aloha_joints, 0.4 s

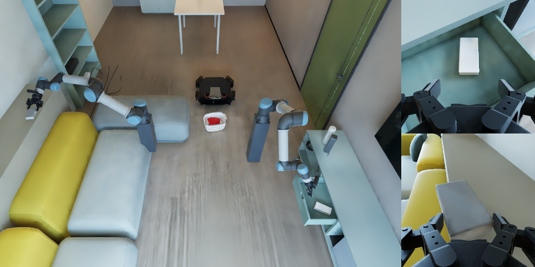R joints -281 -34 32 -94 -29 -87, 178 -1508 774, 85 -21 -49, -22 -98 4, 72. L joints -174 -27 78 -163 -63 -49, 766 931 362, 28 49 -83, 87 -50 0, 85. Camera 1858 -15 2311, -67 0 -74, 0 100 0
[-3.038, -0.470, 1.370, -2.853, -1.097, -0.848, 1.00, -4.907, -0.587, 0.565, -1.637, -0.513, -1.521, 0.85]

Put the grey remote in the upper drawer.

[-3.080, -0.549, 1.441, -2.826, -1.083, -0.889, 1.00, -4.863, -0.866, 1.066, -2.154, -0.658, -1.113, 0.39]
